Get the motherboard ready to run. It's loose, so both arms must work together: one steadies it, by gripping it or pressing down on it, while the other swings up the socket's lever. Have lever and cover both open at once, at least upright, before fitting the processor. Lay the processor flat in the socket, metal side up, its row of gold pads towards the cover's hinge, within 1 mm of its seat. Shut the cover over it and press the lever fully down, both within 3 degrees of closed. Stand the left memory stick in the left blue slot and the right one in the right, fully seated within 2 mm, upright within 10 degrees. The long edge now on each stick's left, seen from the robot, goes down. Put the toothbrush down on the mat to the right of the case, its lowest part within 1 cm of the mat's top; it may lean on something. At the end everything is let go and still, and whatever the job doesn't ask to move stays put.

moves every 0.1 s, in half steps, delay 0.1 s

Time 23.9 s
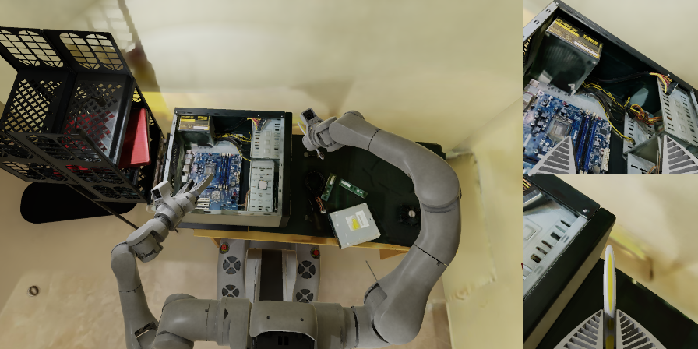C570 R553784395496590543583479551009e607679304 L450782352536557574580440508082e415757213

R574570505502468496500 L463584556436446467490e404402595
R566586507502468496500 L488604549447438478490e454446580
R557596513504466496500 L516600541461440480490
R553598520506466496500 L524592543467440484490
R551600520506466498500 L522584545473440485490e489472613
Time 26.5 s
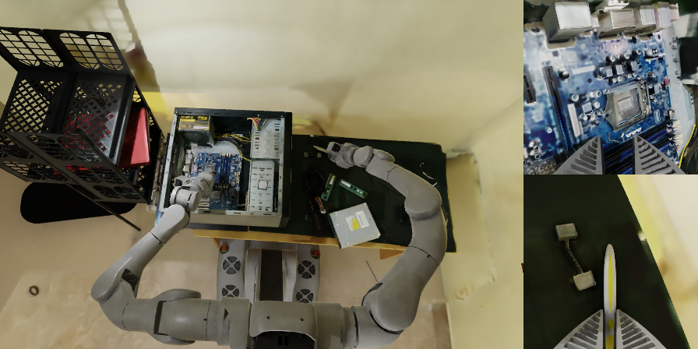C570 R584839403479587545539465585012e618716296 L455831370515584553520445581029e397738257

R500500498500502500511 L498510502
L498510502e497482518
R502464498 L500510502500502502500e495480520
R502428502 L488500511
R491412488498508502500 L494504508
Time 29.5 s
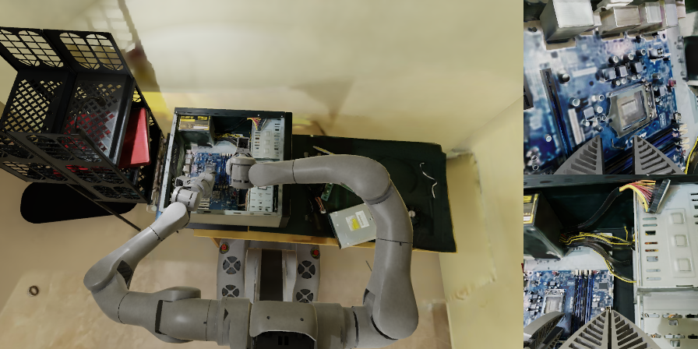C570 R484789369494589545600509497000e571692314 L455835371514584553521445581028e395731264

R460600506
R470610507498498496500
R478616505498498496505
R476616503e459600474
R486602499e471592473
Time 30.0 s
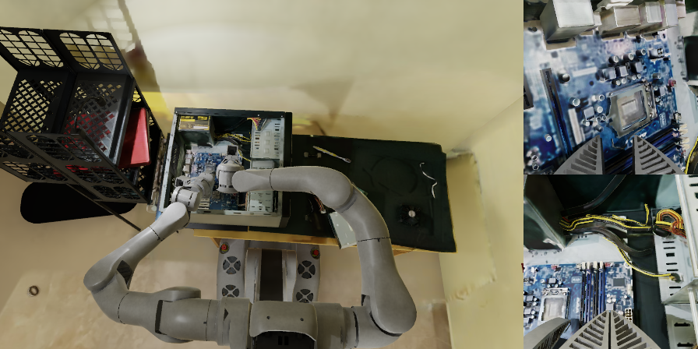C570 R475813374495589545600508496000e557709312 L455835371514584553521445581028e395731264

R495590488 Le500492508
R500580494 Le500492508
R502578498 L496494504
R502548494
R500520490 L500504498
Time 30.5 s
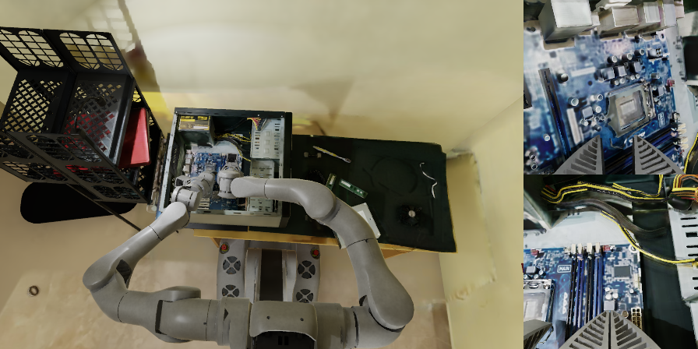C570 R473832375495589544600508495000e552724306 L455834371514584553521445581028e395730264

R502506496e500510496
R502504496
R504504494
R504502496
R504502498
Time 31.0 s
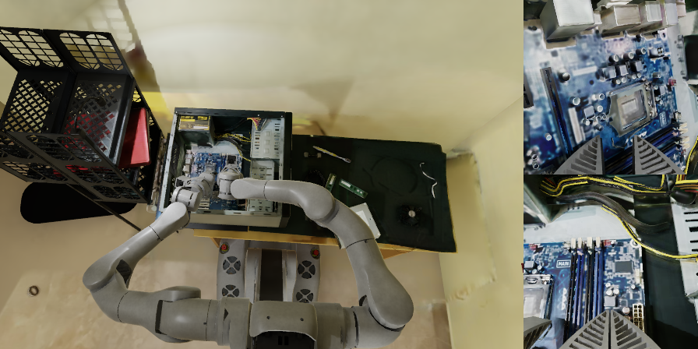C570 R473834374495589544600508496000e551726305 L455835371514584553521445581028e395730264

hold
hold
hold
hold
hold
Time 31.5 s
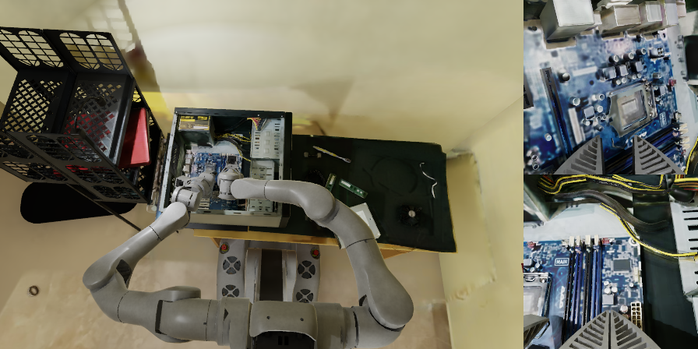C570 R474834374495590544600507496000e551726305 L455835371514584553521445581028e395730264

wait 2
R498506498
R496510498
R494508498
R494510498
R494512498
R496510496
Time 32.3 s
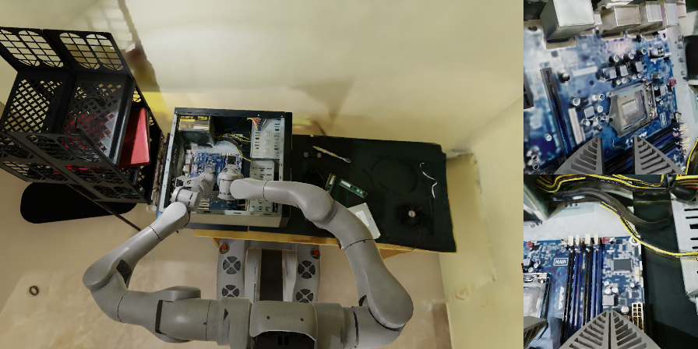C570 R473836374495590544600507496000e550728304 L455835371514584553521445581028e395730264

R498508496
R498506498
R498506500
R498508500
R498506498
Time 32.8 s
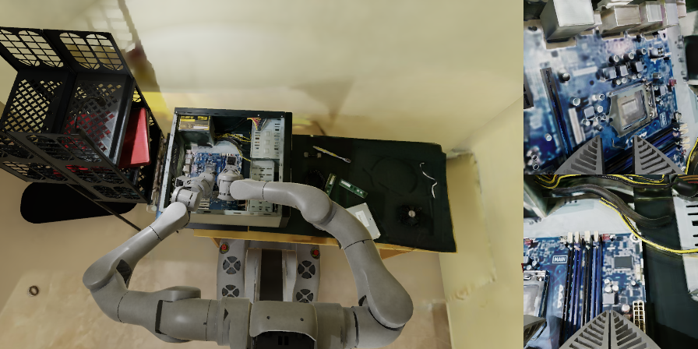C570 R473837374495590544600507496000e550729304 L455835371514584553521445581028e395730265

R498504498
R498502498
R498502498
R498502498
R498502498
R498502498
R498502498
R498502498 L500500506
R498502498 L500500510
R498502498 L503500514
R498502498 L505500514
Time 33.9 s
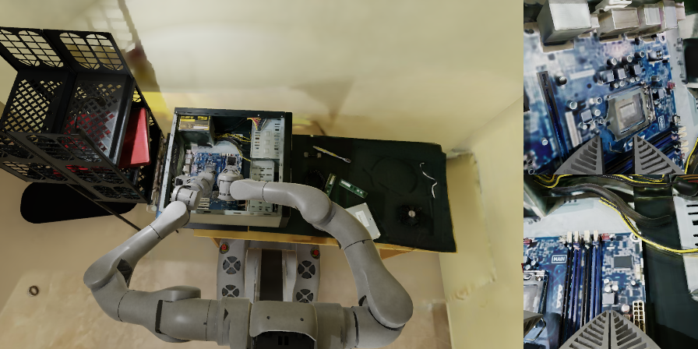C570 R473837374495590544600507496000e550729303 L454835372514584553520445581028e396730265

R498502498 L502492510
R498502498 L502486506
R498502498 L504480506
R498502498 L506478506
R498502498 L504490504
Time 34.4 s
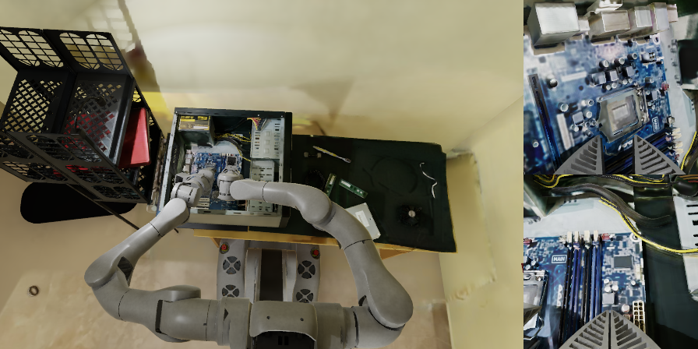C570 R473837374495590544600507496000e550729303 L454833374514584553521446581028e396730266

R498502498 L502502502
R498502498 L504506502
R498502498 L504510500
R498502498 L502510502
R498502498 L502510502e502500510
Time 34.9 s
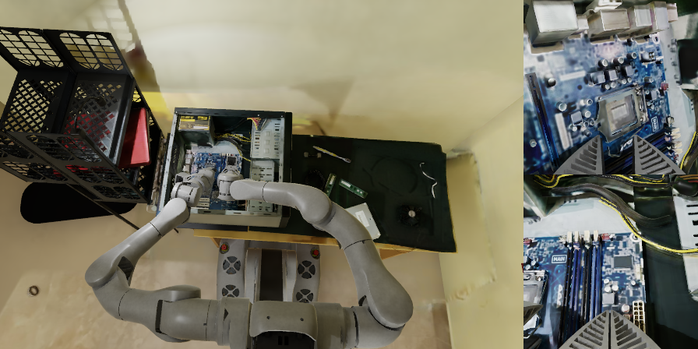C570 R473837374495590544600507496000e550729303 L454834374514584553520445581028e396730266

R498502498 L504506500e502498510
R498502498 L500496504
R498502498
R498502498
R498502498
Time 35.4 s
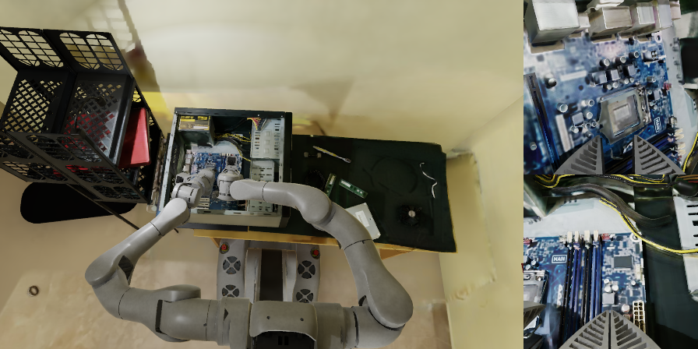C570 R473837374495590544600507496000e550729303 L455835374514584553521445581028e396730267

R498502498
R498502498
R498502498
R498502498 L502500504
R498502498 L502500508498500502500
R498502498 L500502510
R498502498 L499498514
R498502496 L496500506
R498502496
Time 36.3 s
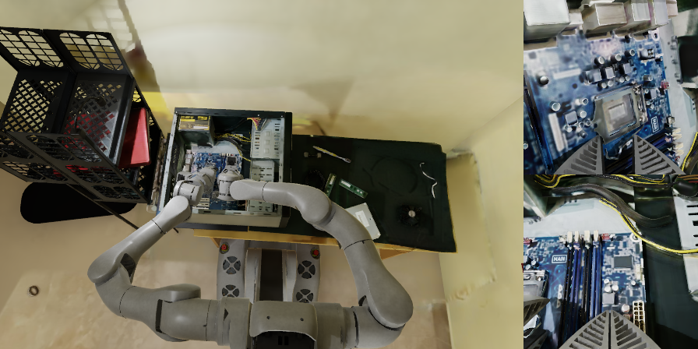C570 R473837374495590544600507496000e550729303 L455835376514584552521446582028e397731269

L498494502
L498488502
L498482508
L497480512
L497470518
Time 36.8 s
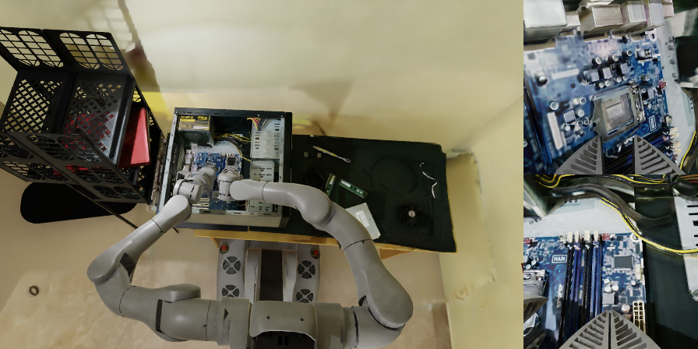C570 R473837374495589544600507496000e550729303 L455834376514585552521447582028e397730269

L499462524
L499458530
L501462532
L504468534
L502474538e505486526
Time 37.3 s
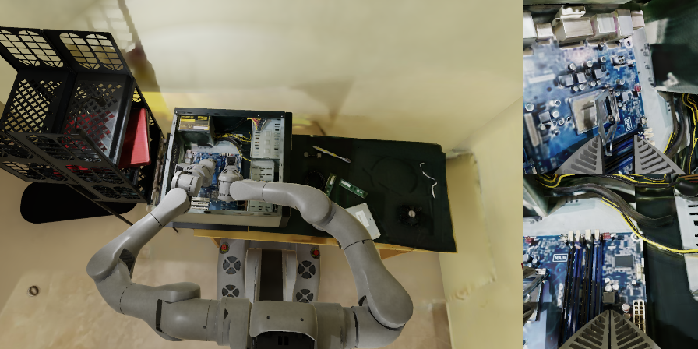C570 R473837374495589544600507496000e550729303 L455826381513584552521446582028e397728272

L502482540e507488530
L496476550
L500488546
L504498540
L503500532
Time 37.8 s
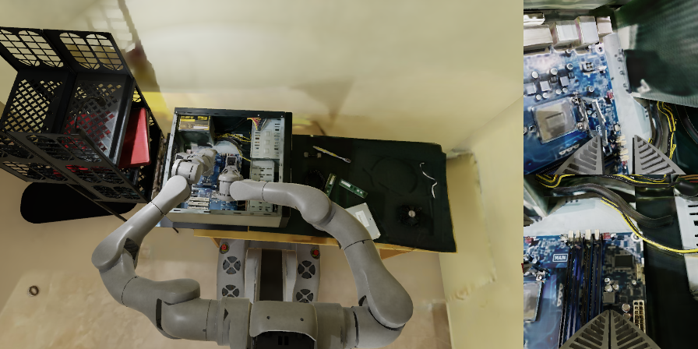C570 R473837374495589544600507496000e550729303 L455823391513584552521446582028e400727278

L501502526
L501502516e505492514
L500500506e500490508
L494484496
L493482478
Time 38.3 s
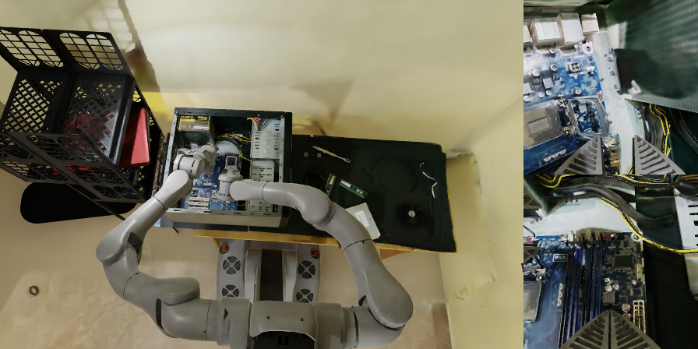C570 R473837374495589544600507496000e550729303 L456823395514584552521446581028e401727280

L490466456
L485452443
L479444439
L477444435
L482470459
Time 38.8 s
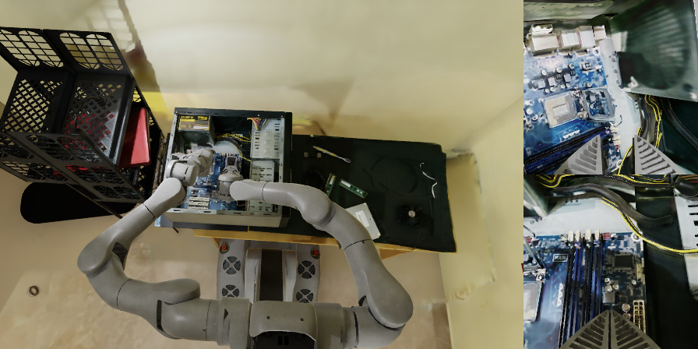C570 R473837374495589544600507496000e550729303 L454810384514584553521445581028e395719273

L489498484
L498504496
hold
hold
hold
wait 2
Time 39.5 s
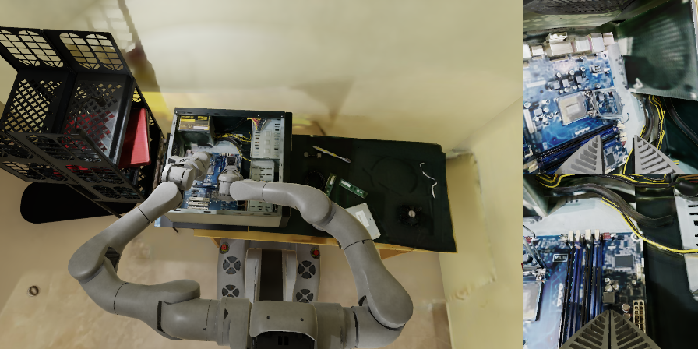C570 R473837374495589544600507496000e550728304 L453808380514584552521446581028e393714270

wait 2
R504456492 L496482492503524516500
R505410486 L493466484505548530500
R512378497 L493456482506558536500
R520376501 L491456480506558538500
R526376503 L491456480506558536500
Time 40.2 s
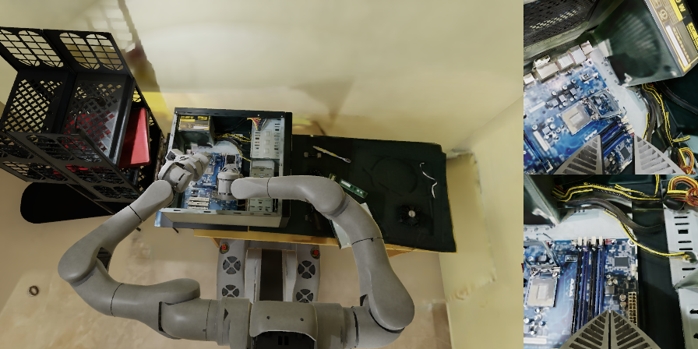C570 R474821369495590543600507497000e556717309 L452802377513585551556451567028e391706268

R532376503 L491456480504558536500
R536380502 L491458482504558536500e498480492
R538378504 L493458486506560536500
R550398504502492496514 L501478476502560534500
R562418505502480490506 L505472482502560534500
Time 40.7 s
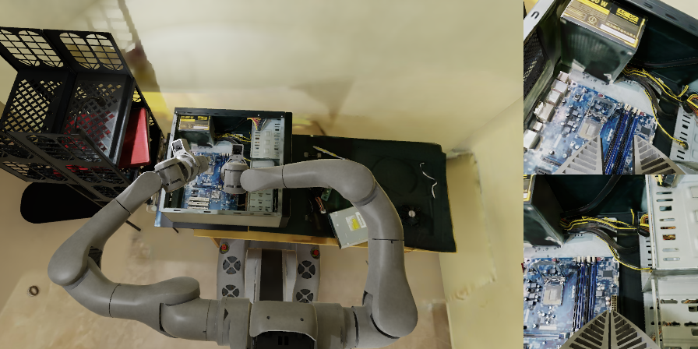C570 R482795366495590543600507498002e568695314 L451792372512587547593474524028e390699267

R578446500499460480505 L511470487504560534500
R588464500497446474500 L517474487503560532500
R600478501495442472510 L522480489503560530500
R602484501495440472508e549432480 L524482491503562532500
R604486499495440474511e545438478 L532486489503562530500
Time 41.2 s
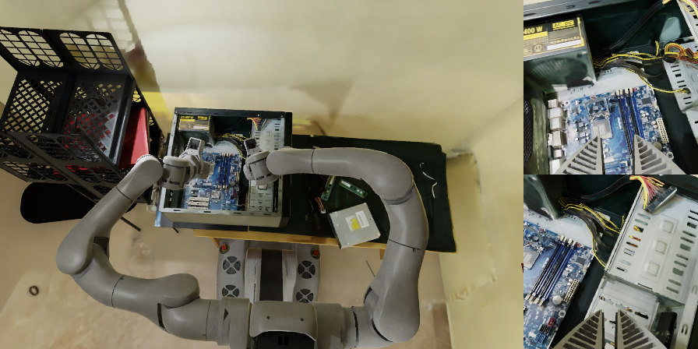C570 R503786364496593537591489539013e583680312 L454787367510590543596503471028e392701273

R602480499497440474508 L538488492503562530500
R604486497495440476511 L541496488501562530500e518440547
R606490493493440476508 L546484496503564528500
R606490493491442476511 L543460510509566528500e522390537
R600488491491440478508e565510479 L545460512511568530500e528406537
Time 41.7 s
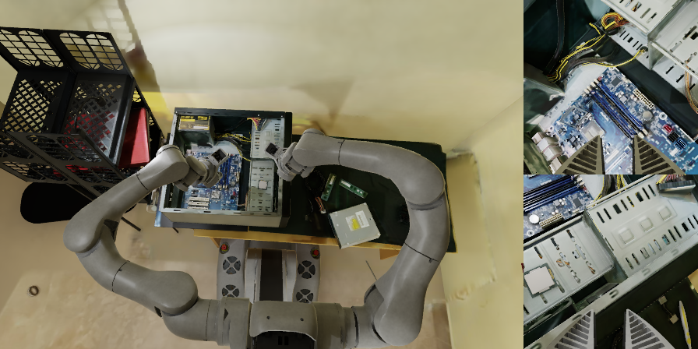C570 R529785363498595530551475583029e595672307 L463791362509593537564523426028e397694285

R598498495491440480511e569502471 L552462508509570530500e532428537
R600510495491436480508e570488461 L558470503507570528500
R604524503491428480505e566480457 L558484493503572528500
R599530509489422480500e560482457 L558490489501574530500e546432534
R593544514487418481500e548496466 L560486491503576530500e550426532
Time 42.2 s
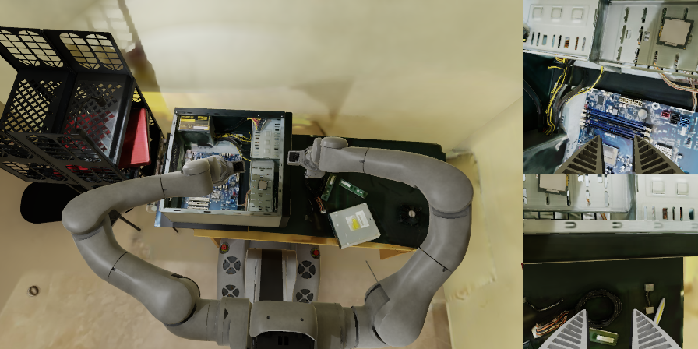C570 R551788364500597523501477597042e608672302 L473790361508593535509534406028e405679293

R587556520487418481500e537512478 L558478499505572526500
R579562524487424485500 L554482499505566524500
R565564523488432491500 L548488500503564524500
R561566527490434492500 L546494498501564524500
R563568525488436491500 L546496498501564524500
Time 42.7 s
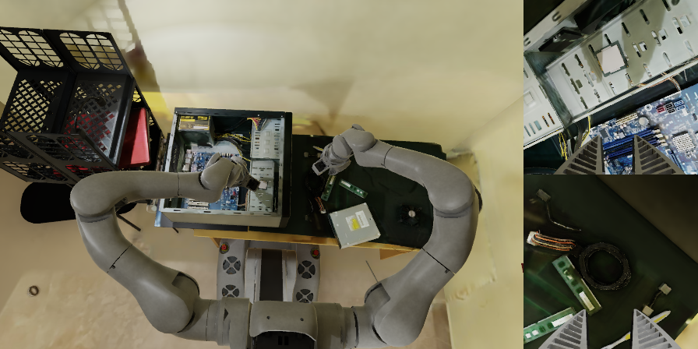C570 R572803371501599514437490577042e615677299 L487789358507595531445530422028e417665300

R559572519488436491500 L544498496501564522500e541478518
R557576517488434493500e473588529 L544498494501566522500e539484516
R536578508490460496500e477584521 L542504490499564522500
R516578499494486500500 L542504490499564522500
R502578500 L538504492501564522500
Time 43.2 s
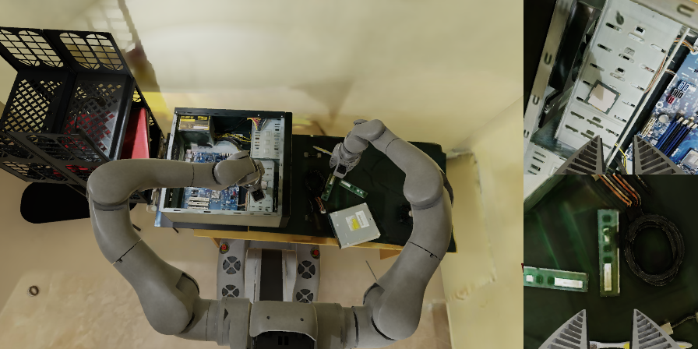C570 R586821376503600507409500541042e611694304 L499789355506596528407515467028e428660304

R494578498 L536506494501566522500
R490546498 L532516497499552518500
R492514502 L530524497499540512500
R492498508 L518546497500522506500e523532523
R492498508 L506562500500506502500e511546526
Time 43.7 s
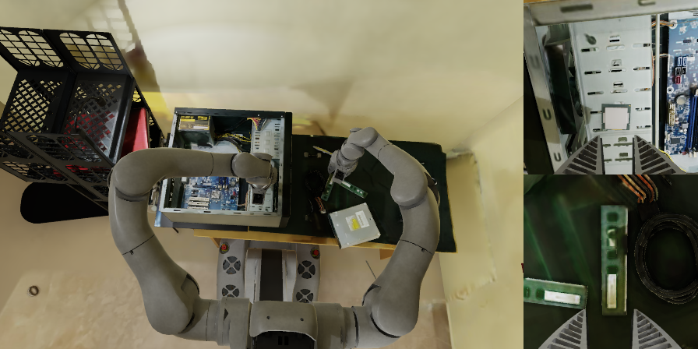C570 R586833375503600506408501539042e608703305 L507794353504597526401501513028e440658309

R492496506 L498544500
R492496506 L498516502
R496496506 L498502506
R498496506 L498500506
L498500506
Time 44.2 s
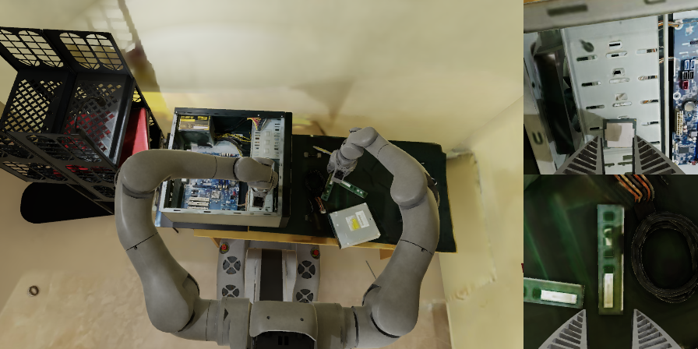C570 R586832376503600507408500539042e608703305 L508800352504597525401500514028e441663312

L498500506
L498500506
L498500504
hold
hold
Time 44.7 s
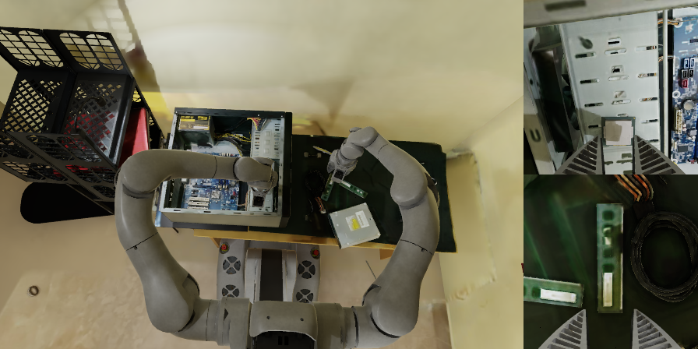C570 R585832376503600507408500539042e608703305 L508800353504597525401500514028e441664312

hold
R500516496 L500508500
R498530494 L498514500
R500528492 L498512498
R500526494 L500510500
R500524496 L500510500
R500524494 L498510500
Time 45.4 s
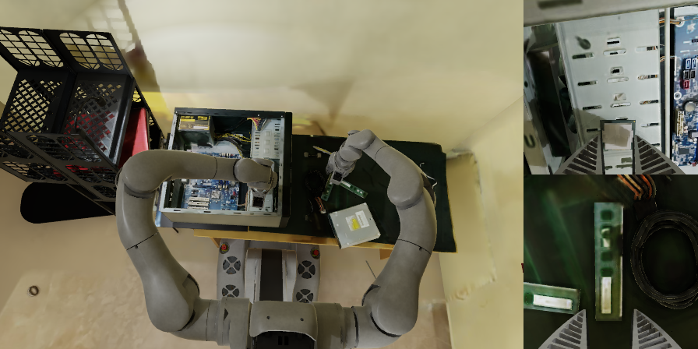C570 R585837376503600507408500539042e607706306 L507803353504597525401500514028e441665312

R500516496 L500506500
R502514498 L500506500
R502514498 L500506500
R500516494 L500506500
R500512494 L500504500
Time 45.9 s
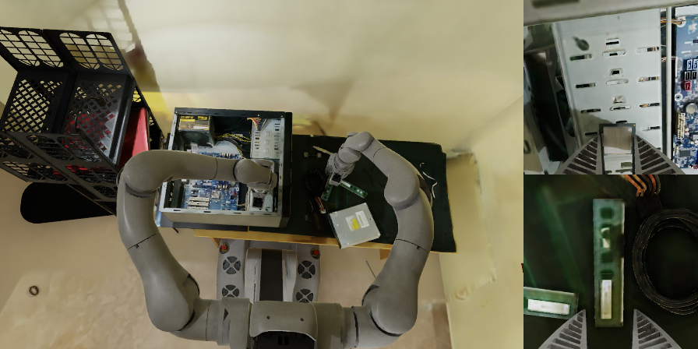C570 R585840376503600507408500539042e606708306 L507804353504597525401500514028e442666313

R500510496 L500504500
R500510498 L500504500
R500510498 L500504500500500500495
R500510496 L500502500500500500495
R500508494 L500502500500500500490
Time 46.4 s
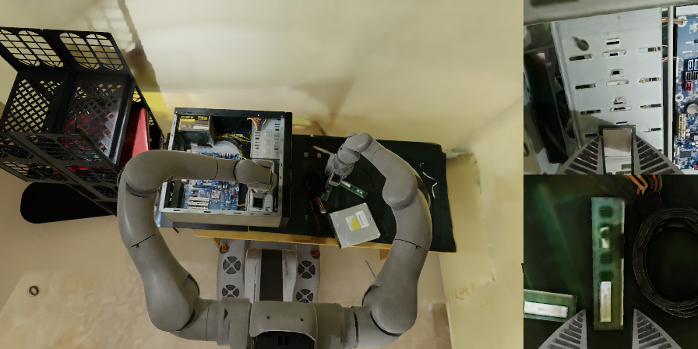C570 R585841376503600507408500539042e605709306 L507805353504597525401500514026e442666313

R500506494 L500502500500500500495
R500504496 L500502500500500500490
R500504496 L498502498500500500495
R500502496 L498502498500500502495
L498502498500500502495
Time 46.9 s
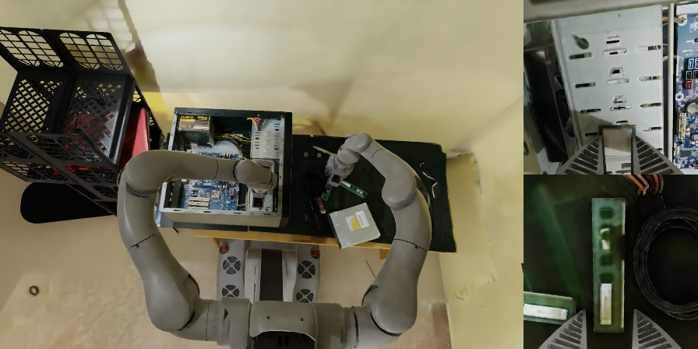C570 R585842376503600507408500539042e605710306 L507805354504597526401500514026e442666313

L500502496498500500505
L500502496
L498502496
L498502496
L500502496
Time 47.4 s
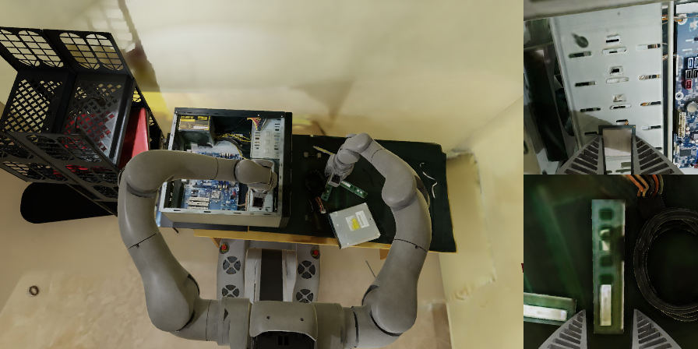C570 R585842375503600507408500539042e605710306 L507805354504597526401500514026e442665313

L500502496
L500502494
L500502494
R500502500 L498466496
L498430496
L481424513504500500500
L457442522506500498500
L427470533506498496500e424496467
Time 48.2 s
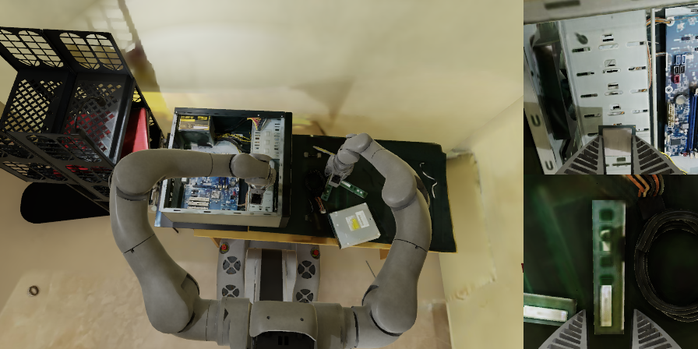C570 R585842375503600507408500539042e605710306 L504795355504597526401500513026e437661309

L412488542508498496500
L404502541506496496500
L406500542506496494500
L408510544508496494500e426532461
L412520542508496494500e432540465
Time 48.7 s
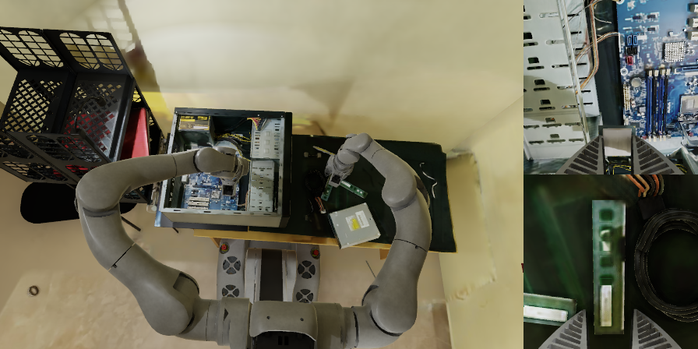C570 R585842375503600507408500539042e605710306 L482794365506595532401503512026e419663301

L417546532504494494500
L421558532504494496500
L427570529506496496500
L431578527506496494500
L431580527504496494500
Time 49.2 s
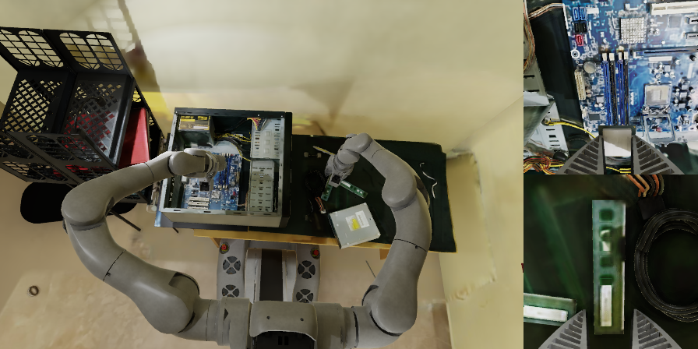C570 R585842375503600507408500539042e605710306 L462807375510592538401507510026e409673296

L429580529506496496500
L445576521502496496500e492552504
L461572512e501548512
L476570499494498500500
L492562496492498500500
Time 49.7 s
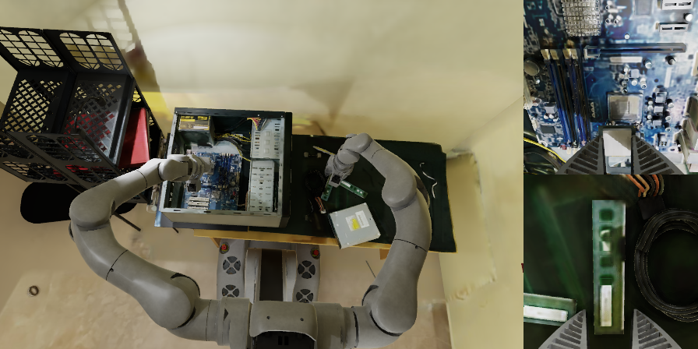C570 R585842375503600507408500539042e605710306 L449825381512591540401510507026e407684297

L504534502
L504516502
L504504504
L502502502
L502502504
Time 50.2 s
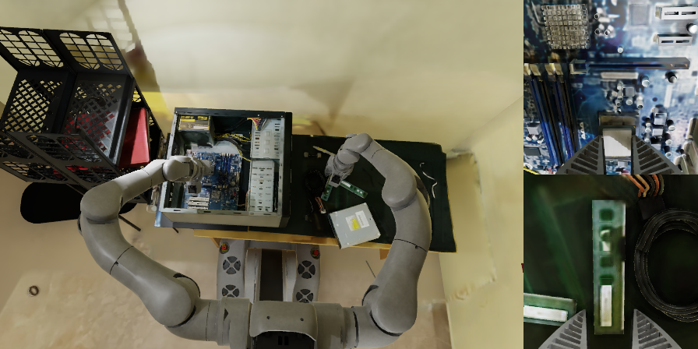C570 R585842375503600507408500539042e605710306 L448832380512592538401510507026e410688301

L502502504498500500500
L502500504
L504500500
L504500500
L504498500
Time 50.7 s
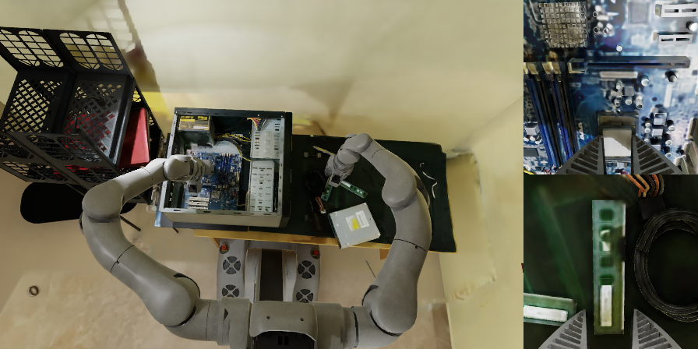C570 R585842375503600507408500539042e605710306 L448833381511592537401510506026e411688302

hold
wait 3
R500502500500500500495 L500504500
R500502500500500500495 L500508500498500500500
R500502500500500500490 L500510502
R500498500500500500490 L500512500496500500500
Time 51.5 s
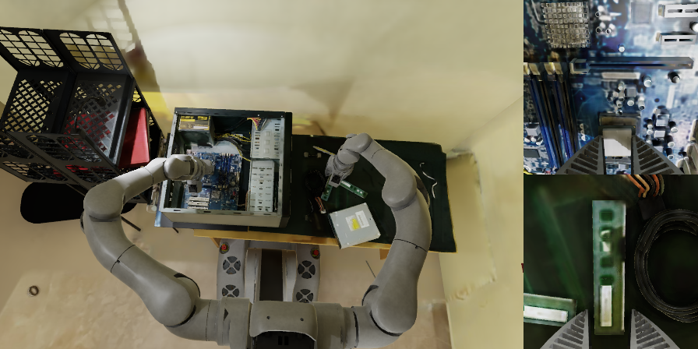C570 R585842375503600507408500539036e605710306 L448833381512592537401510506026e412689302

R500498500500500500490 L500510498
R500498500500500500490 L498506498496500502500
R502498500500502500490 L500506498
R502498502500502500490 L498506500
R502498502500500500505 L496504498
